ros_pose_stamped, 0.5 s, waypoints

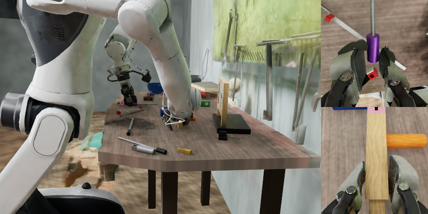R 404 -22 23, 10 86 -50, 99 -12 0, 28. L 210 155 50, 25 -5 -97, -6 -100 4, 14. Camera 214 -1083 336, 10 97 -24, 99 -11 0
right_pose: {position: {x: 0.4043, y: -0.0217, z: 0.0235}, orientation: {x: -0.647, y: -0.574, z: -0.373, w: 0.334}}
right_gripper: {position: 0.0283}
left_pose: {position: {x: 0.2099, y: 0.1551, z: 0.0500}, orientation: {x: 0.991, y: -0.028, z: 0.125, w: 0.024}}
left_gripper: {position: 0.0135}

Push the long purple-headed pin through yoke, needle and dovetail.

right_pose: {position: {x: 0.4043, y: -0.0217, z: 0.0235}, orientation: {x: -0.648, y: -0.574, z: -0.374, w: 0.334}}
right_gripper: {position: 0.0000}
left_pose: {position: {x: 0.2111, y: 0.1309, z: 0.0397}, orientation: {x: 0.992, y: -0.041, z: 0.120, w: 0.013}}
left_gripper: {position: 0.0000}
